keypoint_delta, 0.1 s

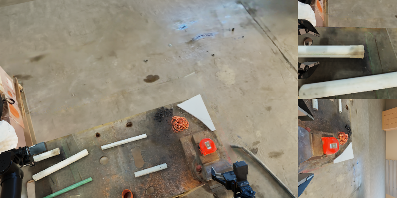R 338 1093 269, -18 58 80, 98 0 22, 107. L -610 1283 354, 0 97 22, 35 21 -91, 58. Camera 1337, 0 87 49, 100 0 0

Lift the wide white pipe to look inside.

L500529503499498504502501495
